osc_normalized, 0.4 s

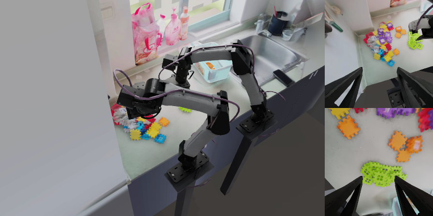R 343 25 111, 6 5 -100, 97 -25 5, 67. L 219 328 297, 58 -18 -79, -30 -95 0, 72. Camera -376 655 1093, 52 -38 -76, -58 -81 1

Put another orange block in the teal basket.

[-0.097, 0.271, -0.081, -0.027, 0.024, 0.288, -0.52, 0.000, 0.000, 0.000, 0.000, 0.000, 0.000, -0.60]
